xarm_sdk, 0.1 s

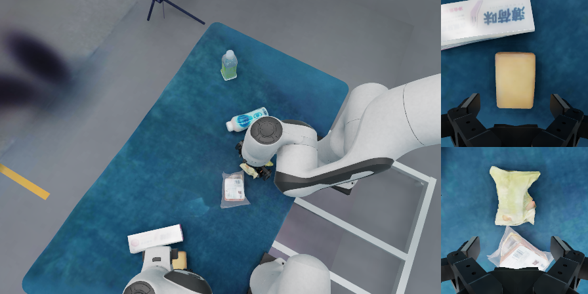R 238 -70 125, -1 0 -100, -92 39 1, 85. L 315 354 112, 0 0 -100, -86 -51 0, 85. Camera 241 163 989, 13 -27 -95, -89 -45 0
right.set_servo_cartesian([237.8, -69.7, 125.3, 179.5, -0.1, -113.2])
right.set_gripper_position(849)
left.set_servo_cartesian([314.9, 353.7, 111.6, 179.9, 0.3, -59.5])
left.set_gripper_position(848)

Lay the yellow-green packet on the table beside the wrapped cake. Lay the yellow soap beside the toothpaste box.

finish()
